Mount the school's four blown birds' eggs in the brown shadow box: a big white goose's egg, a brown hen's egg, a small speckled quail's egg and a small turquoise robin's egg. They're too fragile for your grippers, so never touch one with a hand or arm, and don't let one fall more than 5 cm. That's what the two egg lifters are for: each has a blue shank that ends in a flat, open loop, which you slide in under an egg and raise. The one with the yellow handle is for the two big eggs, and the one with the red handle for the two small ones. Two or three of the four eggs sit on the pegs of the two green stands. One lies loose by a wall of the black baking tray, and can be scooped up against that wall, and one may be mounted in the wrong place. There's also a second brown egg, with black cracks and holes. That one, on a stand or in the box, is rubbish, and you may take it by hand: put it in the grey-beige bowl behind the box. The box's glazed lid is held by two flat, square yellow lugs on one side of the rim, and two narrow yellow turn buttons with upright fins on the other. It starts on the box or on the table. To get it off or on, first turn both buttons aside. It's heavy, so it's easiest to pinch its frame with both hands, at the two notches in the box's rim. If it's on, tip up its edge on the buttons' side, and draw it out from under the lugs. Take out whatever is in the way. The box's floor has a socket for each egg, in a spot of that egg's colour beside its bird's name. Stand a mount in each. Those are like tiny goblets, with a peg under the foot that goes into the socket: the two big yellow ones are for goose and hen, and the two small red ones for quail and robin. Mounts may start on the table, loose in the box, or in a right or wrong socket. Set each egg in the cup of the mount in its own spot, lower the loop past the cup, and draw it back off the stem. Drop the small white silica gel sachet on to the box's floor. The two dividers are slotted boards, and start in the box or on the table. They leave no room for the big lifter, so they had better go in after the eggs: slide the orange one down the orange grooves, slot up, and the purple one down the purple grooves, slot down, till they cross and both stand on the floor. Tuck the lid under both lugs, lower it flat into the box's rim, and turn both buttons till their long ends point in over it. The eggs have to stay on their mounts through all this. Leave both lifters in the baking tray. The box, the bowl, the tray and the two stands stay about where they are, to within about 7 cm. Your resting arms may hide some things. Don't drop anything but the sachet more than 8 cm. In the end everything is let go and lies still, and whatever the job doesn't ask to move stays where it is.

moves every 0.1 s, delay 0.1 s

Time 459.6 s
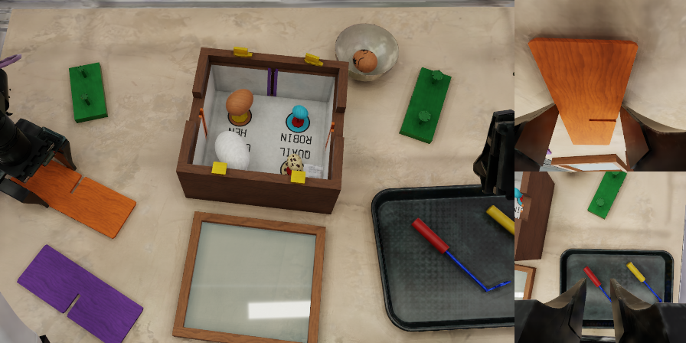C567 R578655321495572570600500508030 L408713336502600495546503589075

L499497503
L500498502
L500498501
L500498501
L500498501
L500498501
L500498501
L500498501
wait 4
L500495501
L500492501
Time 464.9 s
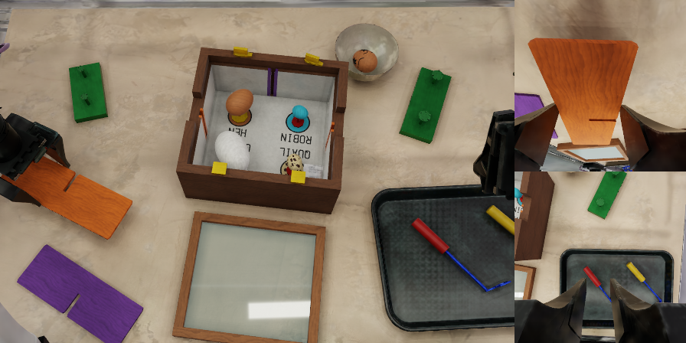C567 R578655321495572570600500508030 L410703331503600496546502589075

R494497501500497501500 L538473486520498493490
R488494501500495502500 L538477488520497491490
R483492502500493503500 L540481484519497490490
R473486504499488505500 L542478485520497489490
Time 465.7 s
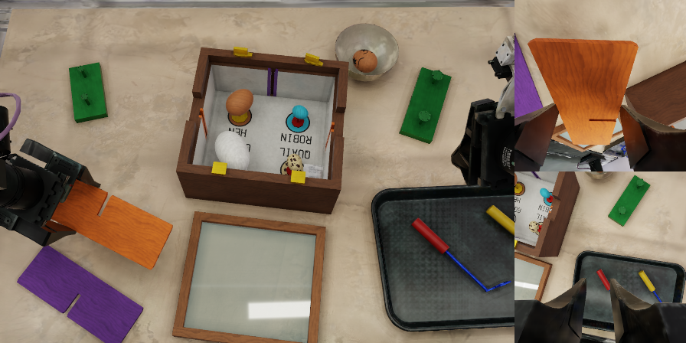C567 R568651323481571568597504522030 L430689317513595528544469584075

R460483502497483509500 L530485500515497489490
R458484501497482509500 L534481503517497489490
R456485501496481510500 L537477506519497488490
R461486501497483509500 L535480507518498489490
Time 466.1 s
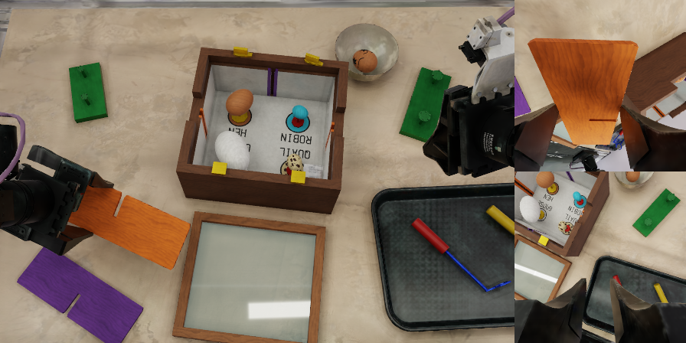C567 R556646325466570562592512537030 L439684315518590540540456580075

R460488501497483509500 L537477511519497488490
R461490500497482509500 L538476515520496488490
R462489500498483508500 L538477516519496488490
R464491501498483508500 L538475520520495488490
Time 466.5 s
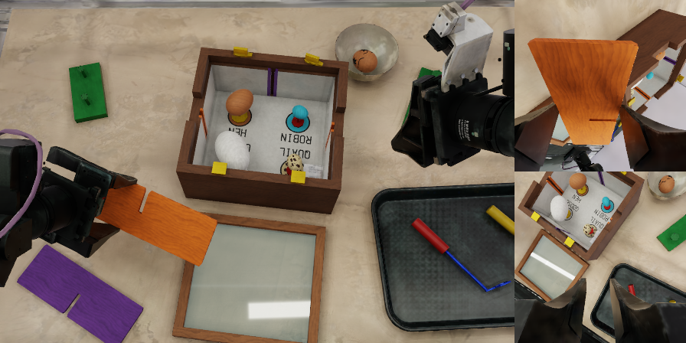C567 R545644326452569554584519550030 L450679315526581552537442572075

R467492500499484508500 L538473525520494488490
R467492501499485508500 L540472527521494489490
R464493502500483508500 L542471528521494488490
R460493504501482509500 L541471529521493488490
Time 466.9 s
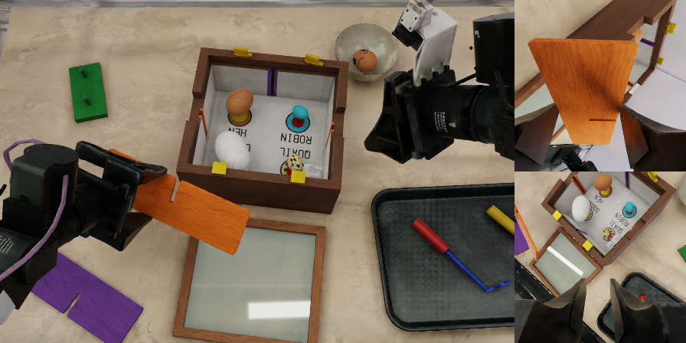C567 R536645326442568544576526560030 L462673318531571563533430563075

R459494505501481510500 L541472530520493488490
R456495506501480511500 L542472529520493488490
R454496507501479512500 L542470529520493487490
R457496506502481511500 L537469527520493487490
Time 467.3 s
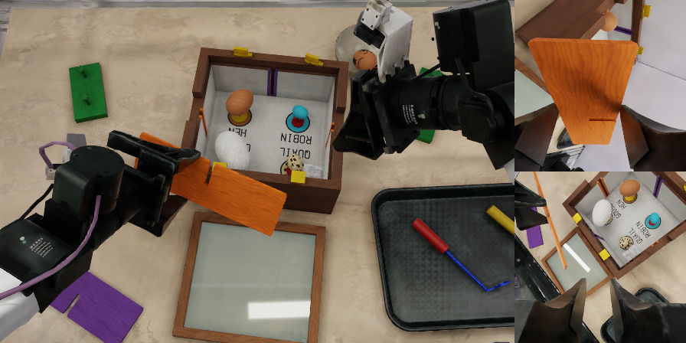C567 R526647327432565533564532570030 L475670323534561572528421554075

R460496505502482511500 L528469523517494488490
R465494504503484510500 L520469519515494489490
R468493504503485510500 L515471516513495490490
R472493504503486509500 L514472513512496490490
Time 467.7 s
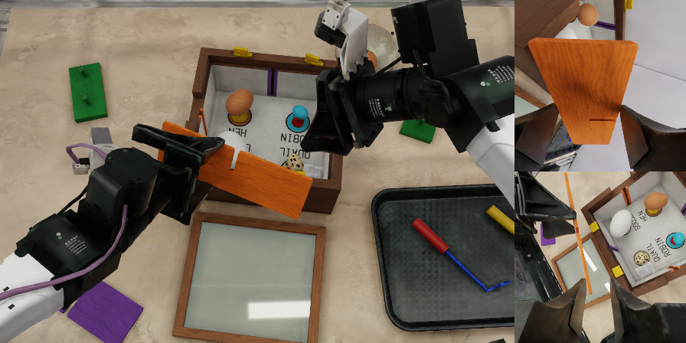C567 R515650328424561521551537577030 L482668327534553578524415548075

R476493503502488508500 L513473512511497490490
R483492502502491507500 L510474510510498491490
R485491501502492506500 L509475509509498491490
R486491500502492506500 L507476508508499492490
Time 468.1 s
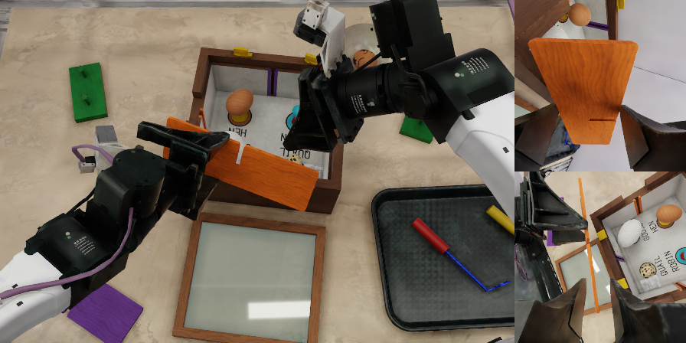C567 R510651329420558515544539581030 L484667328533550580522414545075

R484493501502492506500 L507477507508499492490
R484495501501491506500 L507478506508499492490
R484495501501492506500 L507478506507499492490
R487493501501493505500 L507479506507499493490
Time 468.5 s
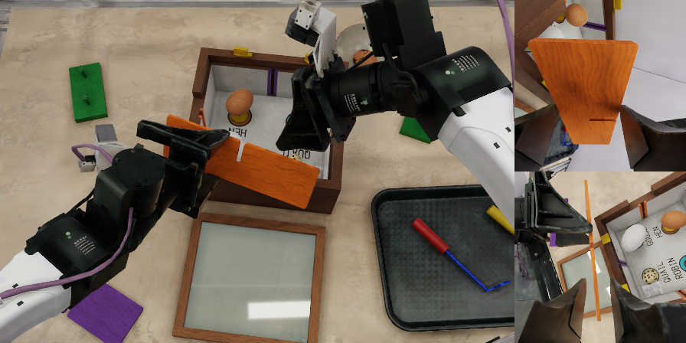C567 R508651329418556512540540583030 L484666329534548581521413544075

R490492500502494505500 L505483504505500494490
R492490500502495505500 L504487503504500496490
R493491499502495504500 L502491502503500497490
R494491499501496504500 L501494501
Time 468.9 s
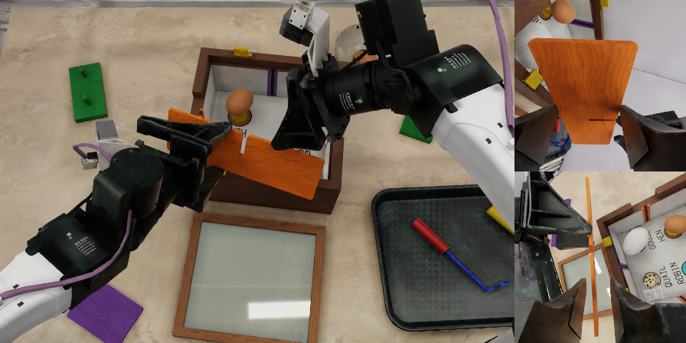C567 R506651330417555510537541583030 L486663330535543583517410540075

R494492499501496504500 L500497500
R495493499501496503500
R496496499500497502500
R498499500
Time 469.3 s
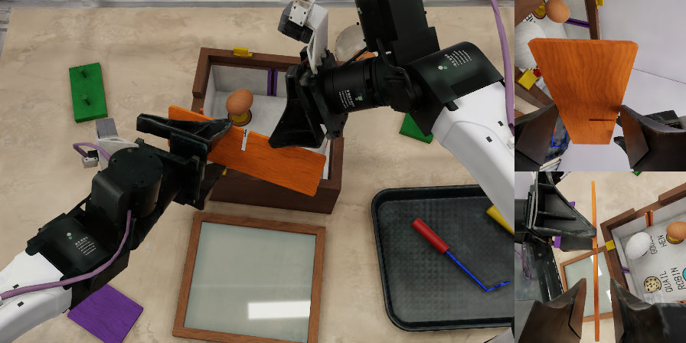C567 R505649330415552509534540585030 L486661331536542584515409539075

hold
R501501498
R501501499
R501501499
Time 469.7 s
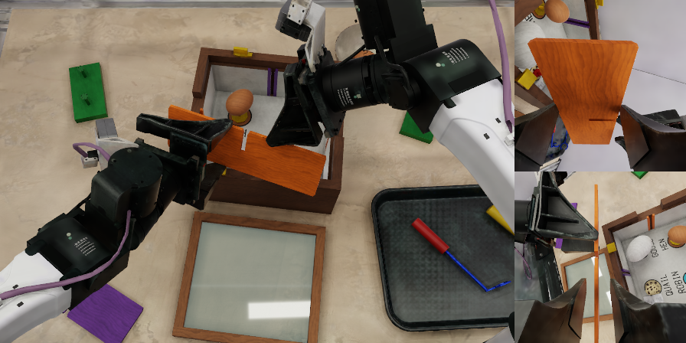C567 R504649330415551507532541586030 L486661331536542584515409539075

R501501499
L500502499
L500502499
L500502499
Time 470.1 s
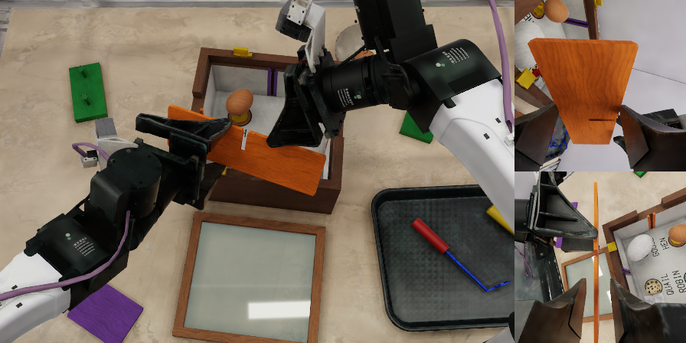C567 R504649329415552507532541585030 L486661331536541584515409538075

L500502499
L500502499
L500502499
L500502499
L500502499
L500502499
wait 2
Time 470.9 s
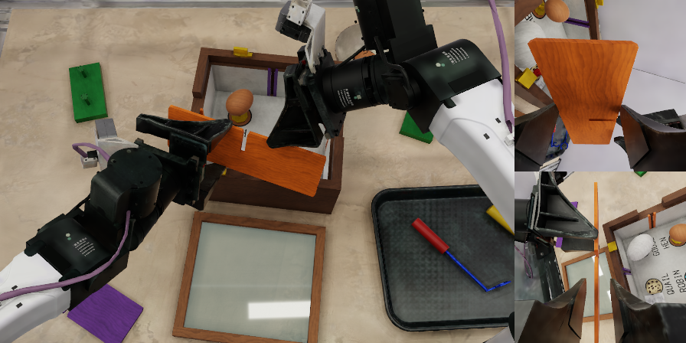C567 R504649329415552507532541585030 L486661330536542584515409539075

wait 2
R496503500
R491506500
R487508500
R484511502
R489512504
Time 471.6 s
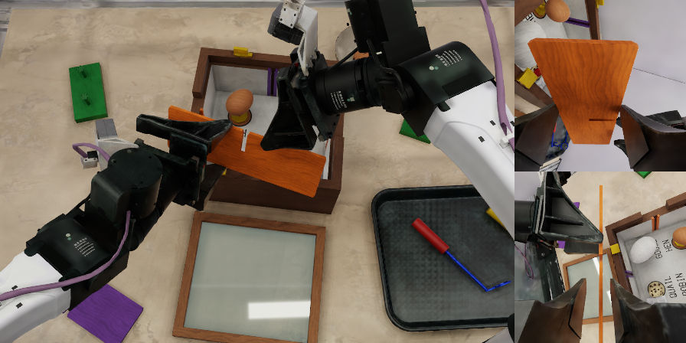C567 R502649328415552506531541586030 L486661330536542583515409539075

R491515505
R492517505
R492518504
R493518502
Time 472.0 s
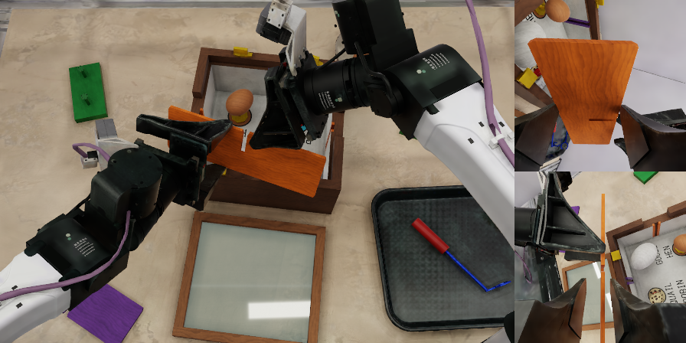C567 R498649329414551507531540587030 L486661330536542583515409539075

R494519502
R494518503
R493519503
R494518502
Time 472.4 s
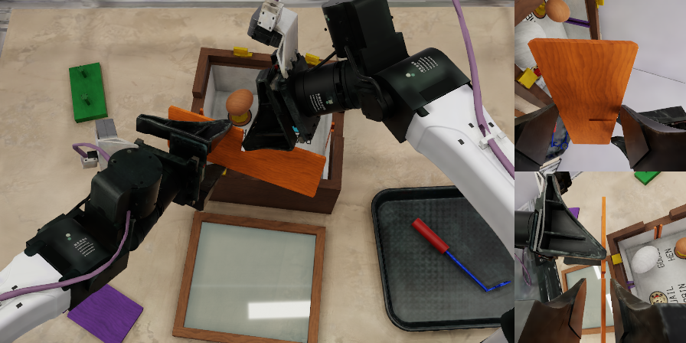C567 R496650329414551507531540587030 L486661330536542583515409539075

R497517502
R499515502
R501514502
R501514501
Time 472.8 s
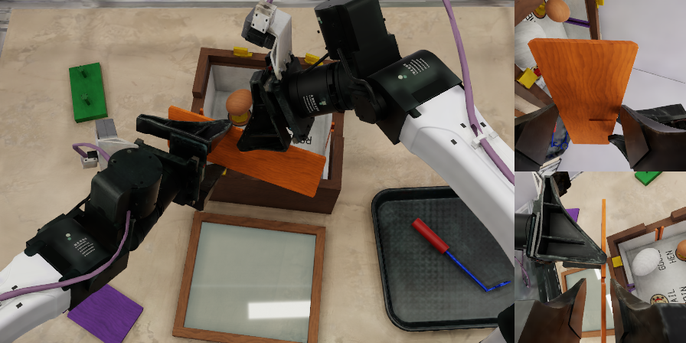C567 R494651329414551507531540586030 L486661330536542583515409539075

R501515501
R501513501
R501508501
R500502501
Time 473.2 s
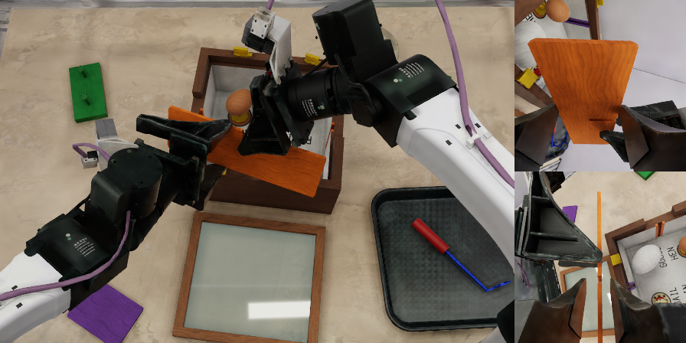C567 R495655329415552507532541585030 L486661330536542583515409539075

hold
hold
hold
hold
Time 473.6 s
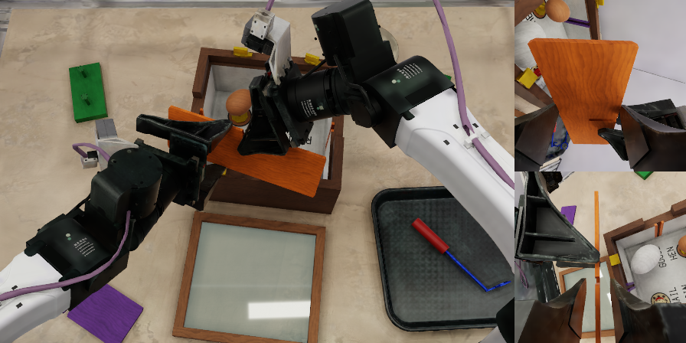C567 R495655329415552507532541585030 L486661330536542583515409539075

R500499500501500501470
R500499500501500501470
R501499499501500500481
R501497500
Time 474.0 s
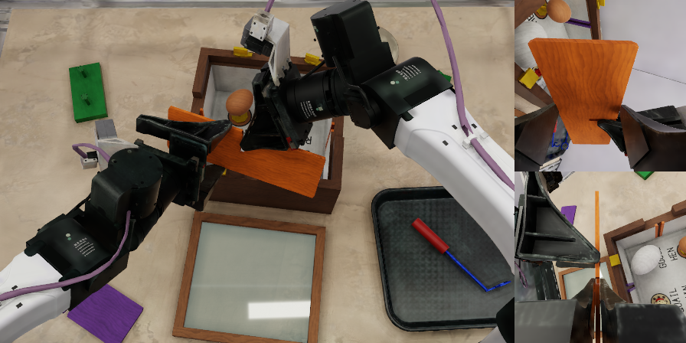C567 R494656329415552507532541586005 L486662330536542583516409539075

R501497500
R501497500
R501497500
R501497500
R501497500
R501497500
R501498500
R501498500
R501498500
R501498500
R501498500
R501498500
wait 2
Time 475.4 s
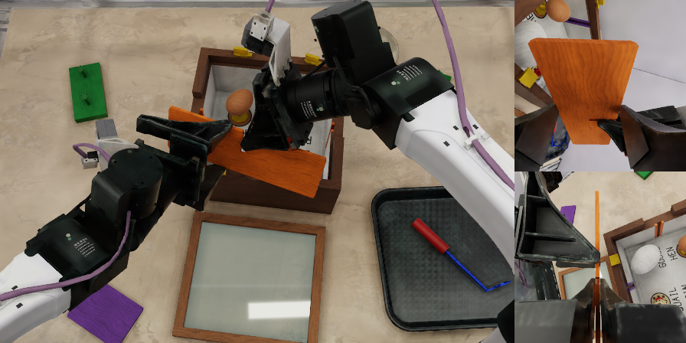C567 R495655329415552508532540586005 L486661330536542583515409539075

hold
L499500501500500500516
L499500501500500500516
L499500501500500500514
R499497499 L499503500
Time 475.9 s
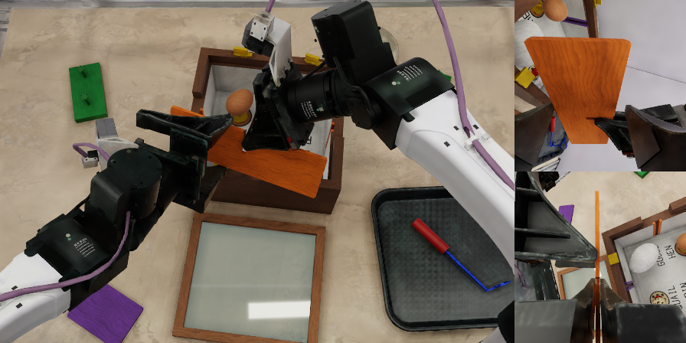C567 R495656330416553508534540585005 L486660330536541584515409538089

R498497499 L499505499
R498497499 L499505499
R498497499 L499505499
R498497499 L499505499
R498497499 L499505499
R498497499 L499504499
R499497500 L499505499
R499497500 L500504499
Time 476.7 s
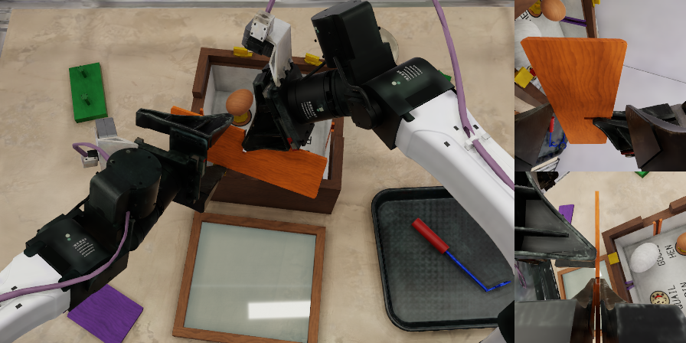C567 R495656329416553508534540585005 L486660330536540584514409538090

R499498500 L500504499
R499498501 L500503500
L499502500
R500499502
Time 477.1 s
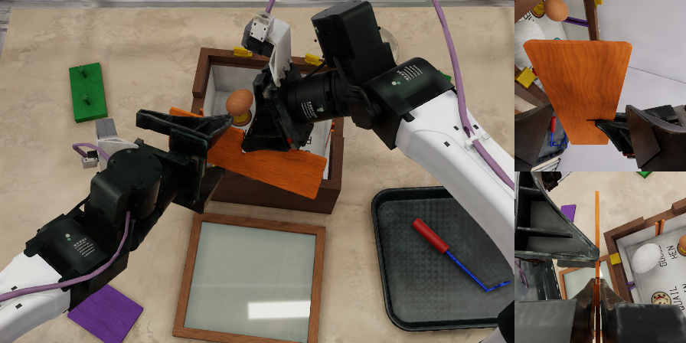C567 R495656329415553507533541585005 L486661330536541584515409539090

R500499501
R499499501
hold
hold
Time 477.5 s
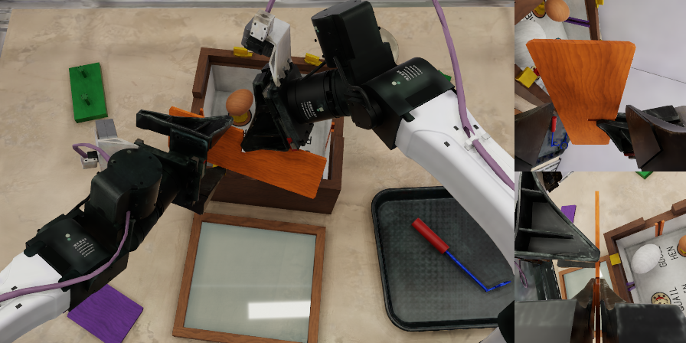C567 R495655329415552507532541585005 L486661330536542583515409539090

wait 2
L497497492
L494493484
L486489473499500501500
L481486465498500501500
L474498470494499504500
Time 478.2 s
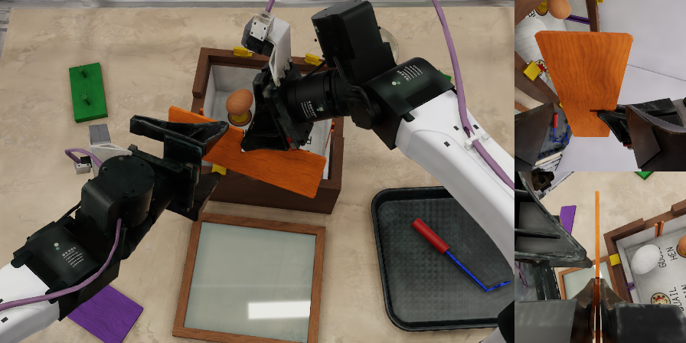C567 R495655329415552508532540586005 L484658326537541583516409538090

L469515478489499507500
R504501510503498499496 L467531484484499510500
R507504518507497498496 L467537485482500511500
R511508531512493495496 L469534482482502510500
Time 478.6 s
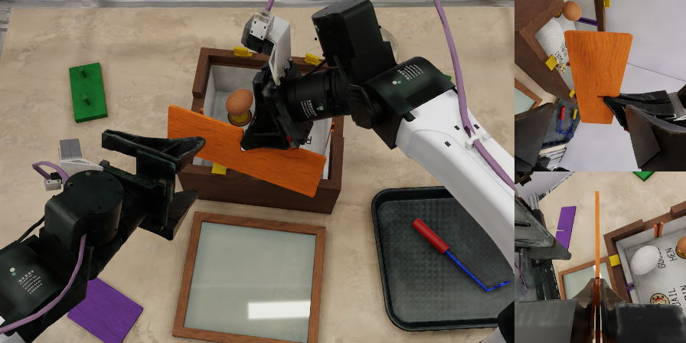C567 R495654330415551509532538587005 L476659320534548581518412545090

R514521538514490492496 L471529480483504509500
R511529528509491491496 L480520484487504507500
R512534523508490491496 L481519484488505507500
R512531520508489491496 L481517483488506506500
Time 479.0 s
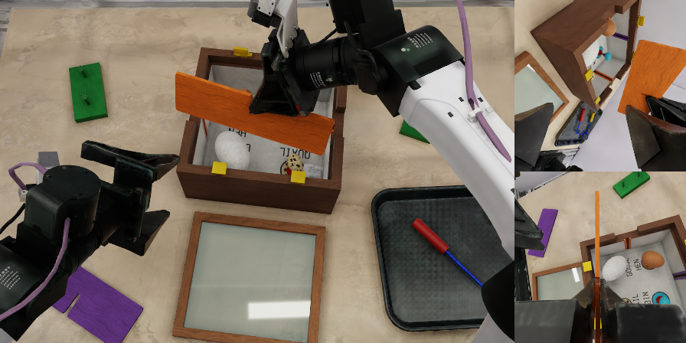C567 R498653342415552513528522593005 L467667316529563572525422558090

R513526530513487492496 L476517483487505507500
R514528537516486492496 L473517483487505507500
R513529526510489493496 L484510485490505505500
R510533516506491494496 L484509485490506505500
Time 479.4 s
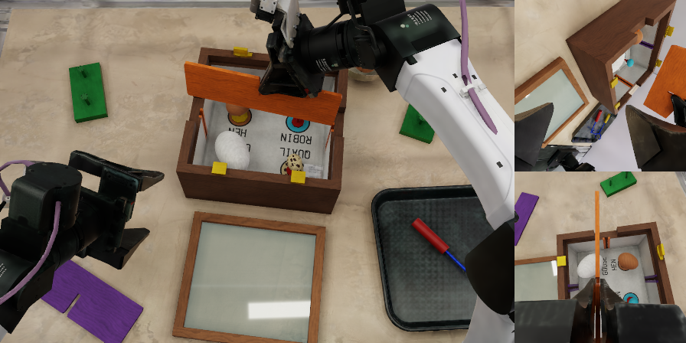C567 R501655352417554515521505598005 L459674312526574562530432567090

R506534507503492495496 L482509485490506505500
R502537502501493497496 L476512485488506506500
R501544500499495498496 L473514485487505507500
R500550498497496498496 L475516483486506507500
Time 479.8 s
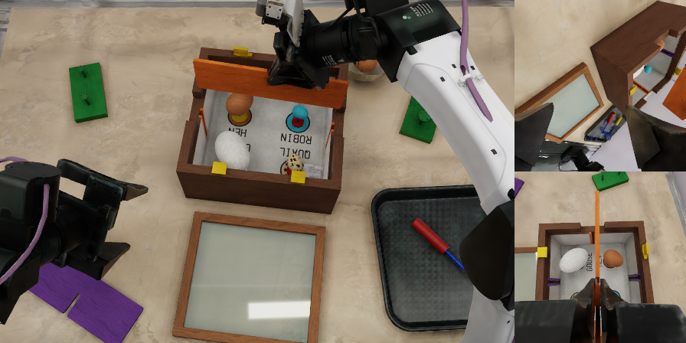C567 R503658356418555516516495599005 L451679309523581553534442574090

R501551497495497498496 L475515482486507507500
R500537498496498499496 L474515482486507507500
R500528498497498499496 L474515482486507507500
R500525497496498499496 L474514482486507507500
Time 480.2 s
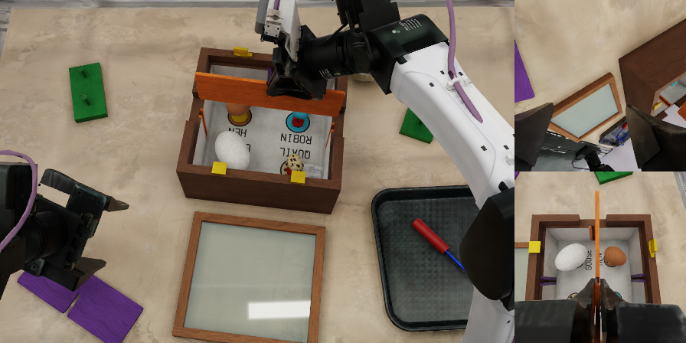C567 R503665356418555515514495599005 L442685304518590540540456581090

R501525495495498499496 L474514483486507507500
R502526494494498498496 L473514483486506507500
R502526493494499498496 L472514484486506507500
R502524494494499498496 L471515483486506508500
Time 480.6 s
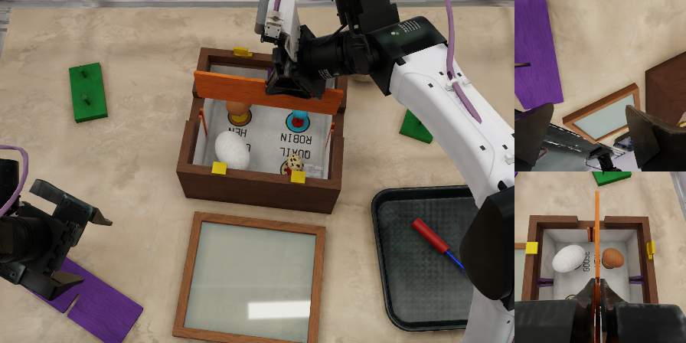C567 R503666357417555515514494599005 L434691300513596526544471585090

R501518496495499499496 L471514484486506508500
R500510499 L478509487489505507500
R500503499 L479507489490504507500
L481505490492504506500
